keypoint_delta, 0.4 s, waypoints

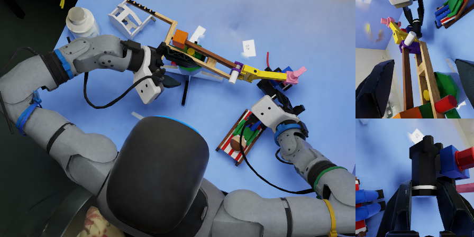R 227 926 261, -12 53 84, 66 -59 47, 24. L 13 802 274, 86 50 -10, -50 80 -32, 64. Camera 1008, 0 98 22, 100 0 0

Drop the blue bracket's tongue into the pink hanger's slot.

R503499496516487510484516488 L500500500502496502498503499
